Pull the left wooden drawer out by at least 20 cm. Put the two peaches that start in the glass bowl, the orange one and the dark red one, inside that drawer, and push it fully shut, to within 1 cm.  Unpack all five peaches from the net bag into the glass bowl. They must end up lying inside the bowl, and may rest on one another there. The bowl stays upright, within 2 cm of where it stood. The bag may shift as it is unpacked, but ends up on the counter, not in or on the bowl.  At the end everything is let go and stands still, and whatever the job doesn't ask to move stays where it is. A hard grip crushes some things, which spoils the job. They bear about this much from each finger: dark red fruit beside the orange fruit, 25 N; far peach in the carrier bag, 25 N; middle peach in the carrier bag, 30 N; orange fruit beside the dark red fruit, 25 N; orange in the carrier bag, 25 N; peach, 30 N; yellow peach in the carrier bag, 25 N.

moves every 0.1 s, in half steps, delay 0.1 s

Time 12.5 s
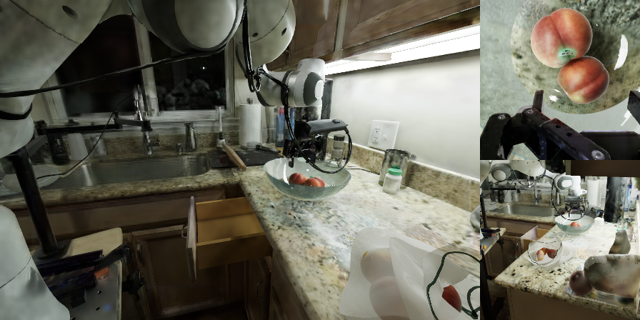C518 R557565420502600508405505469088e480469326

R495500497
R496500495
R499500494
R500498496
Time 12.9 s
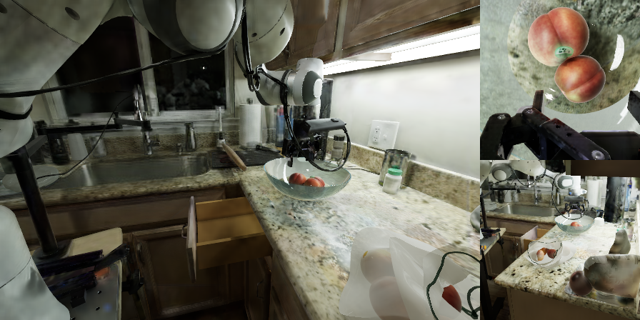C518 R557566420502600506406504467088e480470327

hold
hold
hold
hold
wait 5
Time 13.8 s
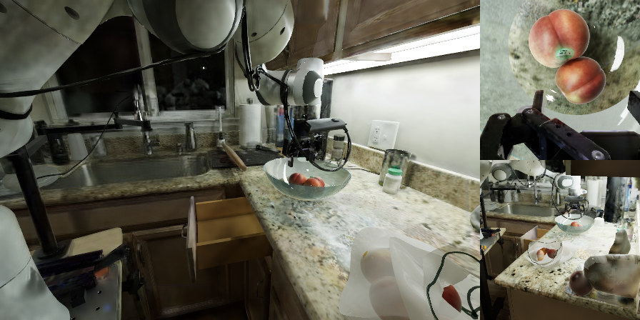C518 R557565420502600506406504467088e480469327

hold
R497502498
R497502498
R499516509502496497500
R503530518504492493500
R503554521504492493500
R504576524504492493500
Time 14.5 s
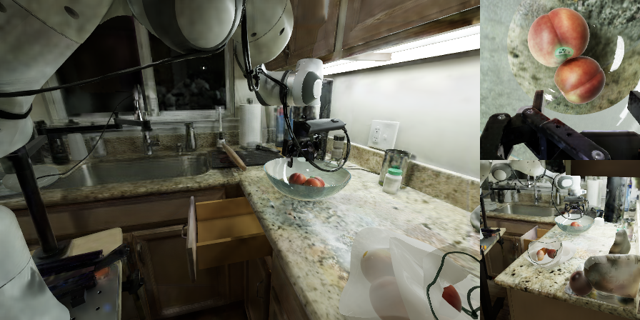C518 R557566420503600507406505466088e480470327

R507592523503494495500
R508600524503496495500
R511590524505498496500
R514578523505498496500
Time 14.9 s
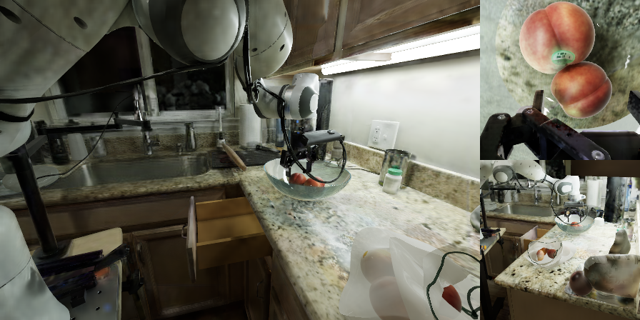C518 R556577421503600506407505463088e481473329

R515552521505500496500
R518530521505500496500
R516516520505500496481
R513510518502500497481
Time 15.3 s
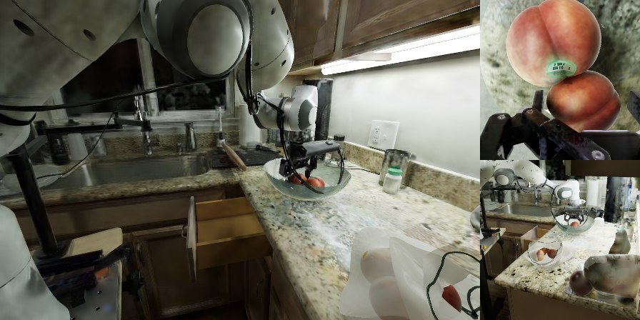C518 R555584421503600506407505463087e482476330

R509512515501500498484
R507514514500500500494
R504516512
R504516512
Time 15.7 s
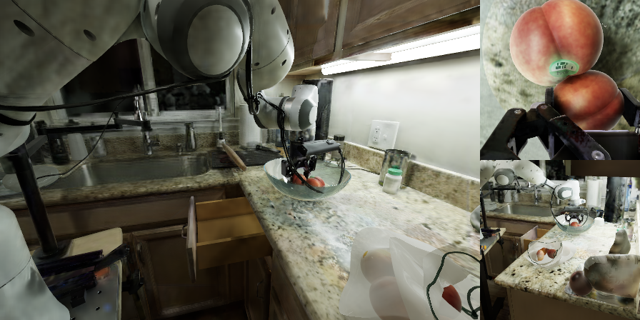C518 R556583421503600506407505463069e482476330

R495496504497500505500
R488476497492500509500
R486430496492500509500
R489386498496500507500
R481352500
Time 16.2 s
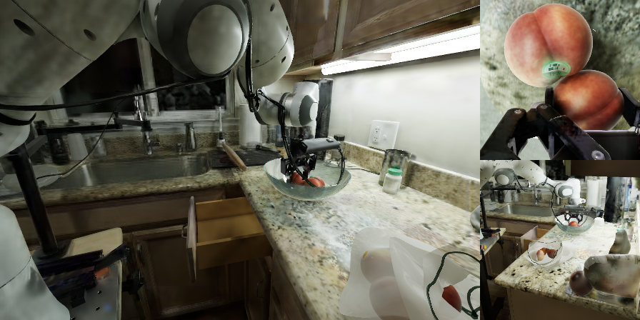C518 R554578419500600502407500463069e481474330

R468338494
R465370495504498498500
R464408493508498495500
R472456492507498497500
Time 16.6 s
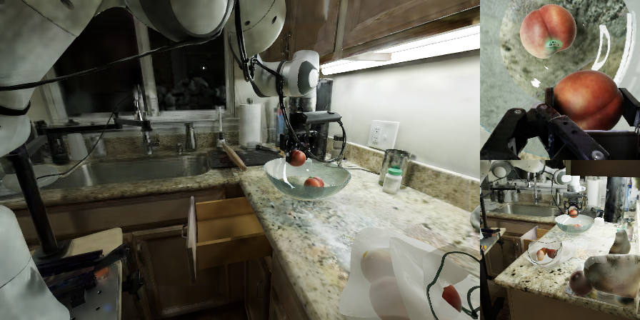C518 R552556420501600503407502463069e476465328

R479486492
R489502498506500499500
R495504504507500500500
R497500508508500498500
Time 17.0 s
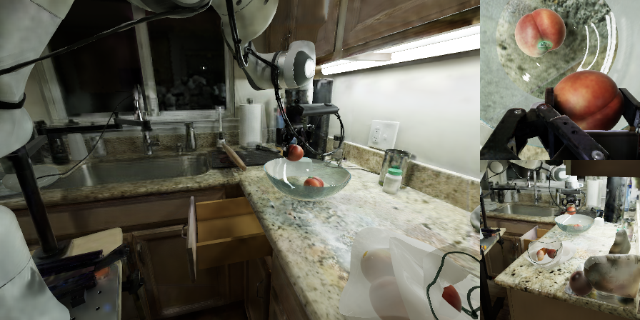C518 R549555418501600502407502463069e474460326

R501496510508500498500
R500494507
R498494503
R499496502
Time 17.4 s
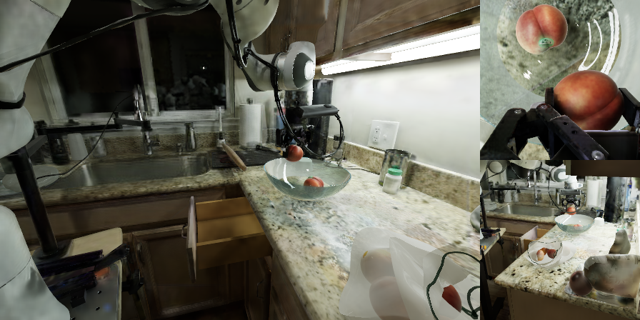C518 R549555419502600506407504463069e474460325

hold
hold
hold
hold
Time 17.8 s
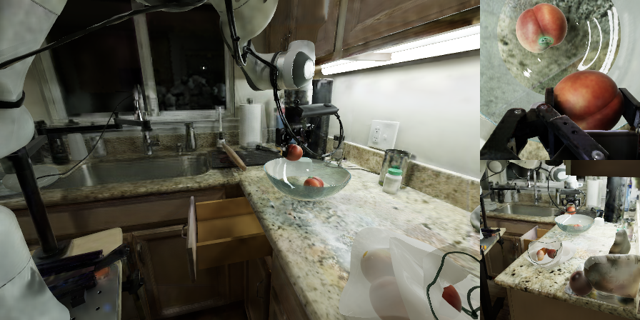C518 R549555419502600506407504463069e473459325

R478500500497502501500
R453498499
R402496497493506500500
R361492494489510498500
R332490488486512496500
R319490482484512495500
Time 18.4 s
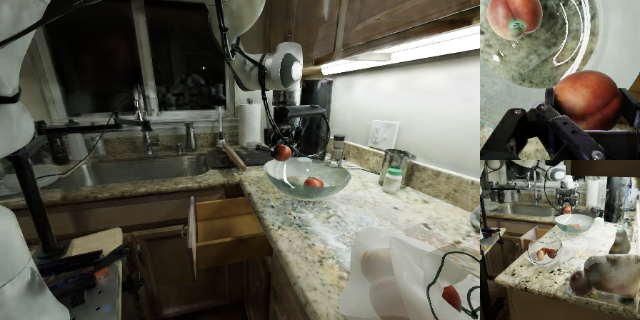C518 R536555421500600504407502463069e469454324

R318496476484512492500
R322502474484512492500
R334526477485514490500
R343546482487514491500
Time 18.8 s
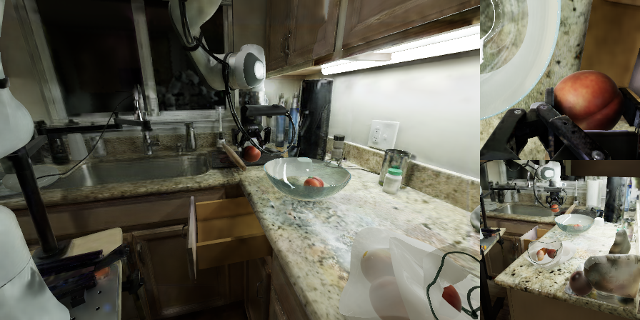C518 R508556420500600497406499467069e457444324

R369582490489514491500
R390608498492512490500
R430636502492512490500
R455658507491510492500
